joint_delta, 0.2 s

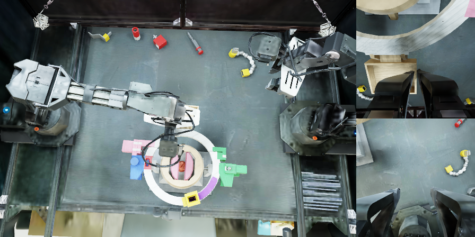R joints -21 -37 22 2 85 -3, 67 -253 301, 9 31 -95, 96 -28 0, 43. L joints -8 20 -19 9 91 84, -19 16 198, 17 1 -99, 3 100 2, 3. Camera -254 -10 1008, 27 1 -96, 4 -100 0

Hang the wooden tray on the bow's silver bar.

L541485513427485535497
